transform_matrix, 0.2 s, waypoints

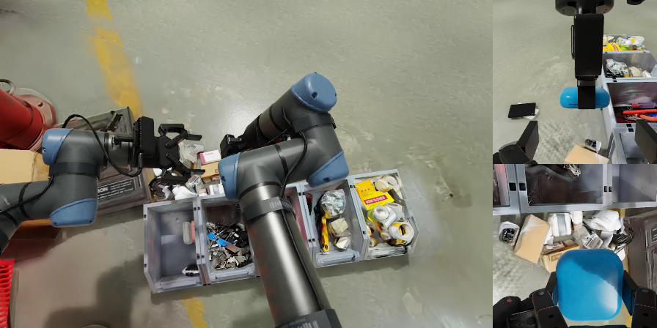R 587 39 239, -19 48 -86, -33 79 51, 57. L 561 112 274, 34 -82 -45, -93 -38 0, 87. Camera 339 -56 912, 33 8 -94, 24 -97 0
right matrix: -0.926 -0.327 -0.191 0.587 -0.379 0.793 0.477 0.039 -0.004 0.514 -0.858 0.239; gripper: 0.057
left matrix: 0.168 -0.926 0.339 0.561 -0.421 -0.378 -0.824 0.112 0.891 -0.004 -0.454 0.274; gripper: 0.087

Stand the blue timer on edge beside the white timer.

right matrix: -0.925 -0.327 -0.191 0.586 -0.379 0.793 0.477 0.039 -0.004 0.513 -0.858 0.238; gripper: 0.017
left matrix: 0.169 -0.926 0.339 0.567 -0.421 -0.379 -0.824 0.088 0.891 -0.004 -0.454 0.264
